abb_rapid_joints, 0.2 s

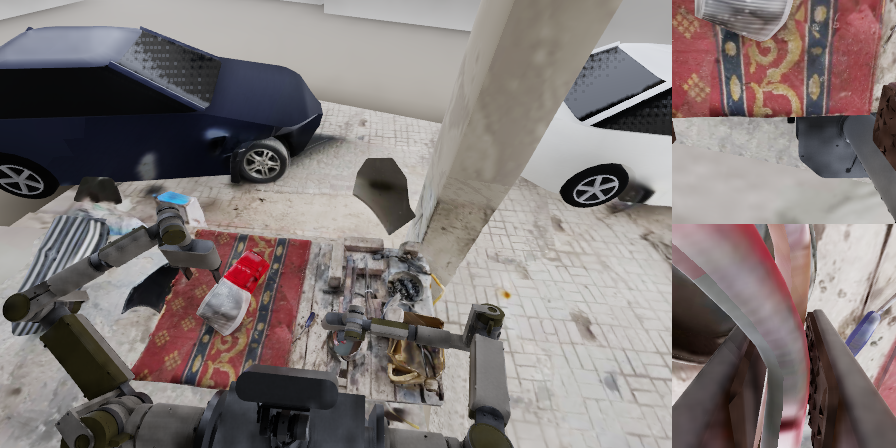R joints -24 71 -102 -123 -75 80, 432 -62 146, 18 20 -96, -10 98 18, 14. L joints -30 38 -106 -114 107 -56, 414 369 488, 2 0 -100, -2 -100 0, 84. Camera -85 -65 1345, 67 3 -74, 9 -100 3
T_ROB_R: MoveAbsJ [-23.6,71.2,-101.8,-123.0,-74.9,80.2], vmax, fine, tool0;
T_ROB_R: g_MoveTo 14.4;
T_ROB_L: MoveAbsJ [-29.8,37.8,-105.8,-113.7,106.5,-56.2], vmax, fine, tool0;
T_ROB_L: g_MoveTo 84.0;

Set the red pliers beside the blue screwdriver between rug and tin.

T_ROB_R: MoveAbsJ [-24.8,73.0,-100.7,-125.8,-74.5,81.2], vmax, fine, tool0;
T_ROB_R: g_MoveTo 0.0;
